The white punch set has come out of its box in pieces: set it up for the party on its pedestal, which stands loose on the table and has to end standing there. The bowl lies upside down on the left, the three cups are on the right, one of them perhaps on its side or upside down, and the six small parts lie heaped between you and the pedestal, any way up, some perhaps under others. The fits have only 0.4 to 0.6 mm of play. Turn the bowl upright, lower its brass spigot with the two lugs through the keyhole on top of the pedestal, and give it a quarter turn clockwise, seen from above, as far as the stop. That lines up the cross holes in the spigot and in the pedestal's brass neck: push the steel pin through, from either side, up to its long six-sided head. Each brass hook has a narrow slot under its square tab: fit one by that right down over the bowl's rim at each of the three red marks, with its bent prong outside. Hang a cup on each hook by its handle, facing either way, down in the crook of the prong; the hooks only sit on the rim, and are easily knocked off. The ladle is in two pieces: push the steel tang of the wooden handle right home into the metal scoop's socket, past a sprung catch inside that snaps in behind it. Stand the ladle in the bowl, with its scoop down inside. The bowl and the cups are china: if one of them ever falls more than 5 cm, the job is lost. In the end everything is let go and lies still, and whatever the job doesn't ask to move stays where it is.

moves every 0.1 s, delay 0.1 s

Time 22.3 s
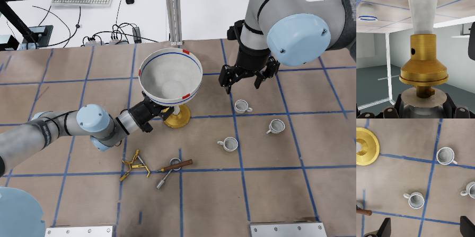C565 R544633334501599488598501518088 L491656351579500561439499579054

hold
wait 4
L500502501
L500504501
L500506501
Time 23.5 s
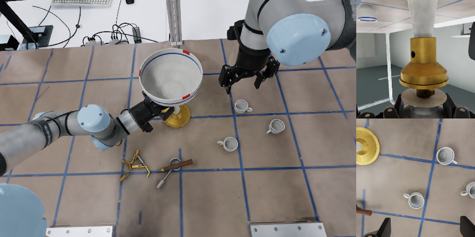C565 R544633334501599488598501518088 L491657351579500561439499579054

L500514500
L500513500
L500510500
L500500500500500500490
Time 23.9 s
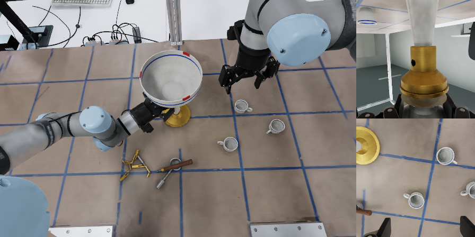C565 R544633334501599488598501518088 L491659352579499561439498579054

hold
L500499499
hold
hold
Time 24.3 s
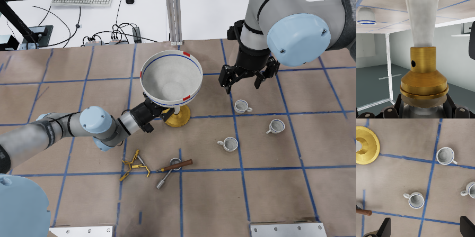C565 R544633334501599488598501518088 L491659352579499561439498579054

L500497499
L500496499499500500490
L500496499
L500497499499499500490
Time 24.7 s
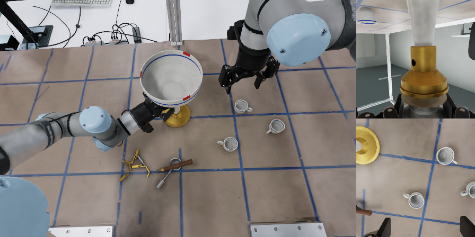C565 R544633334501599488598501518088 L491659352579500561439499579054

L500498499499498500490
L499499500499497500490
L500501500499496500490
L500503499499496500490
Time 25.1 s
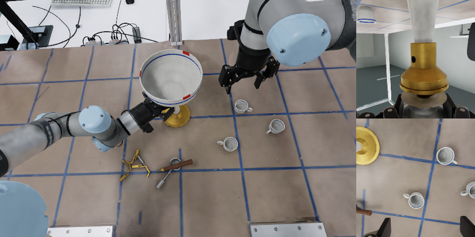C565 R544633334501599488598501518088 L491658352579500562438499579054

L500506499
L500509499
L500510499
L500512499
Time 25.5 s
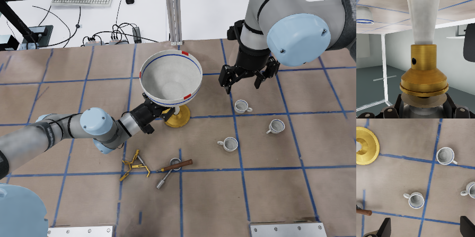C565 R544633334501599488598501518088 L491659352577500564436499577054

L501510499
L501509499
L501506500
L501504500
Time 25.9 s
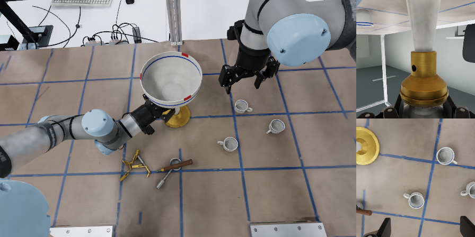C565 R544633334501599488598501518088 L491660352577500564436499577054

L501503499
L501502499
hold
hold
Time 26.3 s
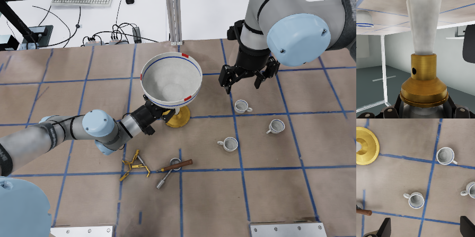C565 R544633334501599488598501518088 L491661352576500564436499576054

L500500500500500500514
L500500499
L500500500500500500534
L500500500500500500534
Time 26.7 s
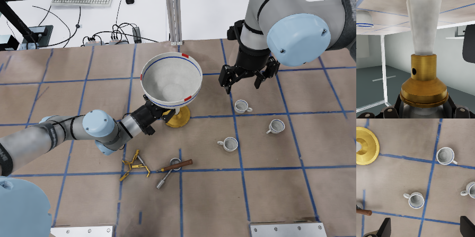C565 R544633334501599488598501518088 L491661352576500564436499576054

L500500500500500500534
L499500500500500500520
L499500500500500500510
hold
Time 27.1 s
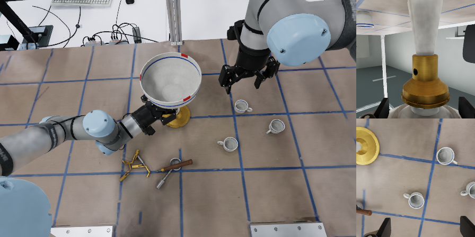C565 R544633334501599488598501518088 L491661351577500564436499577088

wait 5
R489496508501491501500 L495499496
R477492517501482502500 L490499492
R461486528502469503500 L479499484
R449482536502460503500 L470498478
R438478543503452504489 L458496470503502500500
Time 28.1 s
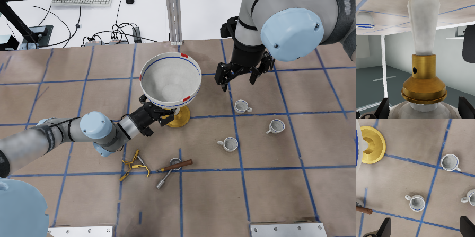C565 R539631338501599489595502531088 L488661350577500564436500577088

R431476548503448504489 L449493465505503500500
R426475551504445504475 L438486463513507504500
R423474552504443504475 L431480463519510507500
R422474553504443504471 L423475464525516515500
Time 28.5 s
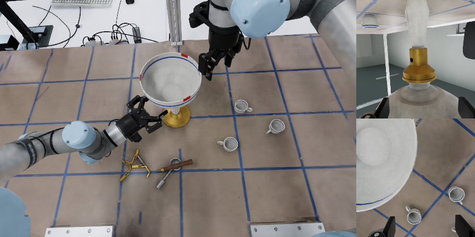C565 R524626349502600492574504567078 L477660342578498562438496578088

R421474553504443504472 L418472464529520521500
R423475552503445503470 L414473465529524530500
R425476550503447503472 L412474466528526536500
R432480544503453502473 L411477467523528543500
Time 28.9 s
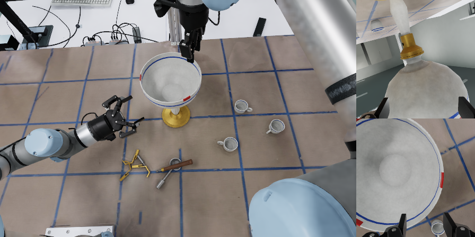C565 R505619362501600496536503593050 L458652334587498549453469583088

R439485538503458502475 L411479469519529547500
R452495529502467501488 L412480470515530550500
R463503522502474501489 L413480471511530552500
R475512514501483501500 L415480473509530553500
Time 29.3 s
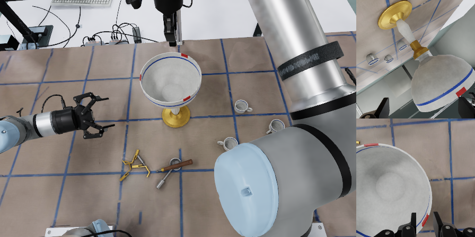C565 R490615371500600499500501600025 L438647326593524528490443582088

R484517509501489500500 L417479474507529554500
R491515505500494500500 L418478475505528555500
R495511503500497500500 L419477476504527555500
R497507501 L420476477504525556500
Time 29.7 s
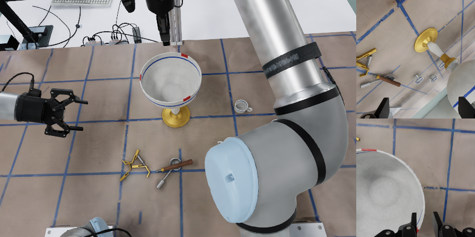C565 R485618374500600500489500599024 L418643319578562509536444575088

R499504501 L421475479504523557500
R499503500 L423474480504520556500
R499502500 L425472482505518555500
L434473485505514549500
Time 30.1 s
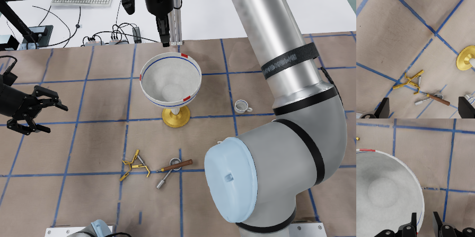C565 R485619374500600499488500599024 L400638313542591498571468563088

L442474488505511543500
L459480492504507530500
L474487495502504519500
L486492497501502510500
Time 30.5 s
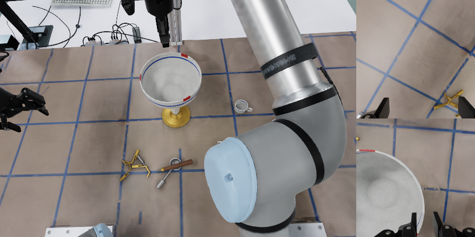C565 R485620374500600499488501599024 L386632310507600499584494554088

L494496499501501505500
L498498500
hold
hold
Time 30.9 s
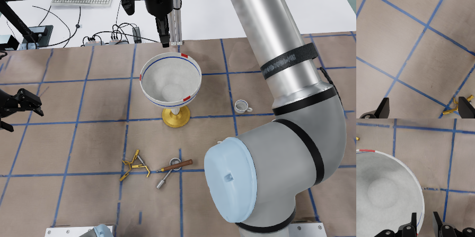C565 R485620374500600499488501599024 L383631309501600500585499553088

hold
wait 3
R501509501
R501518501
R502529502
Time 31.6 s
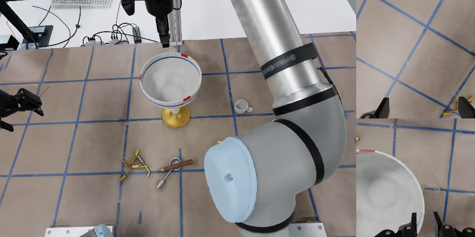C565 R485620374500600499488501599024 L383631309500600500585500553088

R502535501
R502536501
R502536500
R502529500
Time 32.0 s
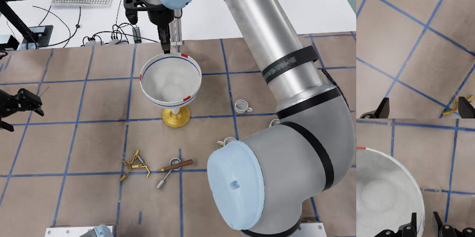C565 R485628374500600499488501599024 L383631309501600500585499553088

R501524500
R501515500
R501509500
R501504500501499500486
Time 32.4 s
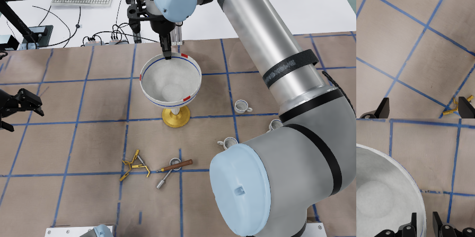C565 R485635374500600499488501599024 L383631309501600500585499553088

R501501500501499500486
R501500500501499500476
R500499500501500500476
R500499500500500500488
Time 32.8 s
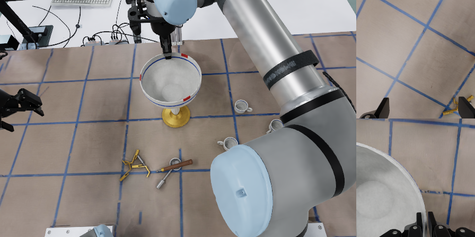C565 R485636374500600500488500599011 L383631309501600500585499553088

R500499500500500500490
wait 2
R505499501500506500500
R509500501500511500496
R516500501500519500496
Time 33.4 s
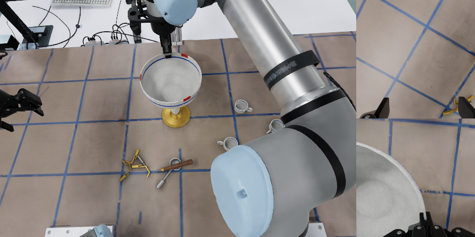C565 R486635374500600500489500599004 L383631309501600500585499553088

R521500501500524500496
R525500499500529500496
R528500498500532500496
R529500495500533500496
